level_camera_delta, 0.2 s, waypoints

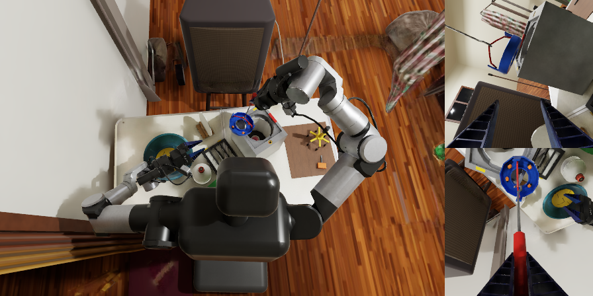R 104 863 466, -36 90 23, -51 2 -86, 16. L -101 1140 383, 88 3 47, 14 93 -34, 55. Camera 1403, -1 95 31, 100 1 0

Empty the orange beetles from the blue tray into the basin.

R474503493501492505484 L507493520516503506501
